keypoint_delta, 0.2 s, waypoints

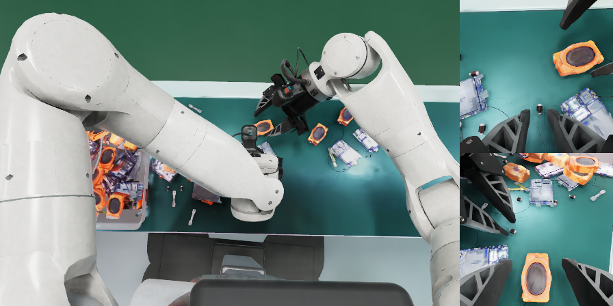R 86 715 258, -59 76 -25, -39 0 92, 54. L 37 737 191, 1 89 46, 100 0 -2, 18. Camera 757, 0 97 25, 100 0 0

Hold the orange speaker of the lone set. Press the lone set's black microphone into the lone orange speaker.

R500500500499501505502501496 L498500502497498503506499503
